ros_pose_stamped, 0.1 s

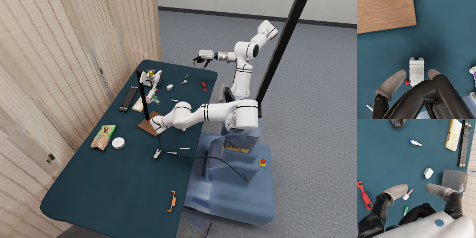R 283 -375 238, 49 30 -82, 84 9 53, 29, tips 14 94 120, 4 122 151, -8 77 94, -25 82 78, -43 76 77. L 333 -16 66, -2 1 -100, -47 -88 0, 32, tips 20 94 119, 44 122 142, 34 76 79, 51 74 70, 61 81 51. Camera 133 785 1053, 15 -63 -76, -97 -24 0
right_pose: {position: {x: 0.2830, y: -0.3748, z: 0.2384}, orientation: {x: 0.613, y: 0.731, z: 0.284, w: 0.094}}
right_gripper: {position: 0.0292}
right_thumb: {thumb_x: 0.0137, thumb_y: 0.0940, thumb_z: 0.1205}
right_index: {index_x: 0.0045, index_y: 0.1222, index_z: 0.1505}
right_middle: {middle_x: -0.0080, middle_y: 0.0774, middle_z: 0.0938}
right_ring: {ring_x: -0.0247, ring_y: 0.0816, ring_z: 0.0775}
right_little: {little_x: -0.0432, little_y: 0.0756, little_z: 0.0771}
left_pose: {position: {x: 0.3329, y: -0.0163, z: 0.0662}, orientation: {x: -0.970, y: 0.244, z: 0.012, w: 0.001}}
left_gripper: {position: 0.0323}
left_thumb: {thumb_x: 0.0198, thumb_y: 0.0937, thumb_z: 0.1191}
left_index: {index_x: 0.0445, index_y: 0.1216, index_z: 0.1424}
left_middle: {middle_x: 0.0342, middle_y: 0.0756, middle_z: 0.0787}
left_ring: {ring_x: 0.0509, ring_y: 0.0744, ring_z: 0.0698}
left_little: {little_x: 0.0608, little_y: 0.0805, little_z: 0.0513}

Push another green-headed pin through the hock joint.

right_pose: {position: {x: 0.2831, y: -0.3749, z: 0.2386}, orientation: {x: 0.613, y: 0.731, z: 0.284, w: 0.094}}
right_gripper: {position: 0.0372}
right_thumb: {thumb_x: 0.0138, thumb_y: 0.0944, thumb_z: 0.1196}
right_index: {index_x: 0.0045, index_y: 0.1214, index_z: 0.1503}
right_little: {little_x: -0.0432, little_y: 0.0756, little_z: 0.0770}
left_pose: {position: {x: 0.3329, y: -0.0161, z: 0.0531}, orientation: {x: -0.970, y: 0.244, z: 0.012, w: 0.002}}
left_gripper: {position: 0.0388}
left_thumb: {thumb_x: 0.0196, thumb_y: 0.0940, thumb_z: 0.1186}
left_index: {index_x: 0.0445, index_y: 0.1210, index_z: 0.1423}
left_middle: {middle_x: 0.0342, middle_y: 0.0756, middle_z: 0.0786}
